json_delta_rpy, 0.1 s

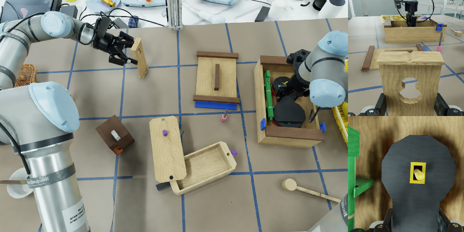R 585 -416 36, 2 2 -100, -3 -100 -2, 58. L 764 153 113, -23 -90 -37, -97 25 1, 64. Camera 174 -3 817, 41 3 -91, -3 -100 -4

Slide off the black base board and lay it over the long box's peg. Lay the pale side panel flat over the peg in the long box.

{"right": {"position": {"x": -0.2, "y": 0.0, "z": -0.8}, "grip": 0.18}, "left": {"grip": 0.27}}
